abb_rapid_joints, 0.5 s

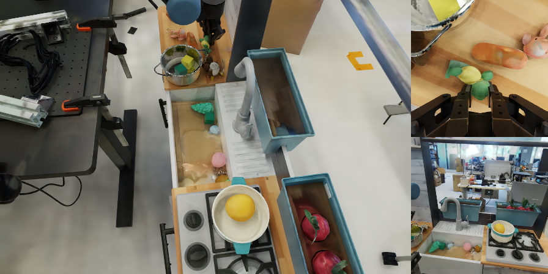R joints -174 -37 92 -143 -89 156, 634 212 30, -4 2 -100, -50 86 3, 21. Camera 580 -488 669, 3 46 -89, 100 -5 1
MoveAbsJ [-173.5,-36.6,92.1,-143.4,-88.9,156.2], vmax, fine, tool0;
g_MoveTo 20.5;

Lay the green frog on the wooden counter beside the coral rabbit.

MoveAbsJ [-173.5,-36.4,92.0,-143.6,-88.9,156.2], vmax, fine, tool0;
g_MoveTo 46.6;
